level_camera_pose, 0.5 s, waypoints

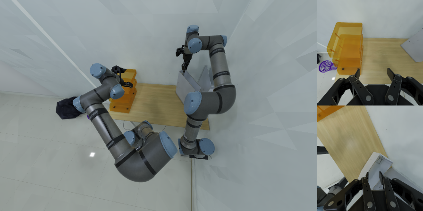R 222 562 724, 3 100 -1, 56 -1 83, 37. L -293 555 523, 8 89 45, 99 -3 -13, 88. Camera 963, -4 86 52, 100 4 0
R555641431503600499556499583037 L427639381508589545599497487088

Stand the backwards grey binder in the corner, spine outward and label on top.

R551642446520598503481501598037
